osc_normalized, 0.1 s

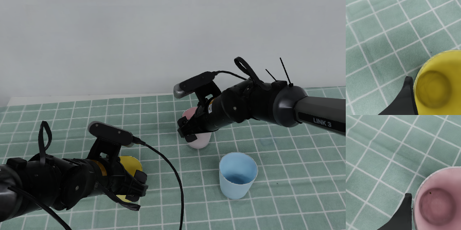R 466 -5 62, 46 29 -84, 53 -85 0, 72. L 332 148 63, 51 -23 -83, -41 -91 0, 72. Camera 23 36 575, 68 2 -73, -1 -100 -4

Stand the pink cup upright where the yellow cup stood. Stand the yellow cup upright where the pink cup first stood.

[0.000, -0.001, 0.015, 0.000, 0.000, 0.000, -0.17, 0.001, 0.000, 0.012, 0.000, 0.000, 0.000, -0.16]
